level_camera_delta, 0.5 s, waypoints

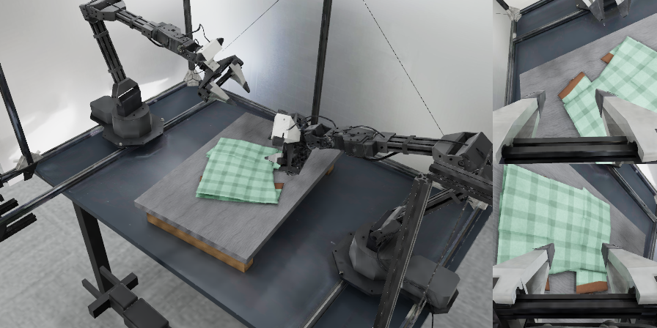R 60 751 1022, -66 53 53, 16 -59 79, 50. L -21 690 1181, 73 52 -44, -67 38 -64, 52. Camera 989, 0 62 79, 100 0 0

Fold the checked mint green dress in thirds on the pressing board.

R502524514504479461494 L558519494523512515494
